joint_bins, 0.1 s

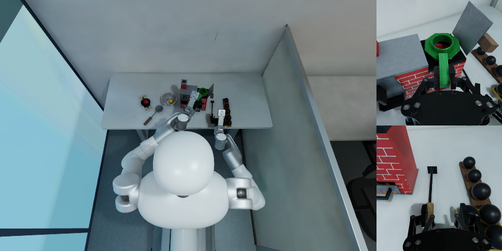R joints 8 28 -26 -107 44 29 -38, 544 -217 58, 91 -4 -41, -4 -100 0, 54. L joints -46 9 54 -87 -53 34 35, 602 -89 175, 86 -40 -33, -42 -91 1, 14. Camera -129 -11 1228, 46 -1 -89, 0 -100 1

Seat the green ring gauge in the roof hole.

143 135 138 138 147 157 136 208 128 128 128 128 128 128 128 90
